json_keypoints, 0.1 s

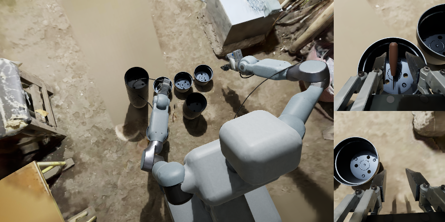R 567 -405 193, 47 3 -88, 6 -100 -1, 34. L 620 13 142, 65 -34 -68, -58 -80 -15, 33. Camera 51 230 1502, 26 -11 -96, -36 -93 0
{"right": {"points": [510.7, -408.7, 299.0, 565.9, -377.9, 193.6, 568.9, -431.3, 193.1]}, "left": {"points": [542.6, 53.1, 224.1, 604.9, -8.5, 138.0, 635.4, 33.6, 146.0]}}

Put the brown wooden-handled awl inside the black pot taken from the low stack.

{"right": {"points": [510.8, -408.5, 298.9, 566.0, -377.7, 193.5, 569.0, -431.3, 193.0]}, "left": {"points": [514.8, 56.2, 279.8, 578.5, -6.6, 195.5, 609.1, 35.6, 203.7]}}
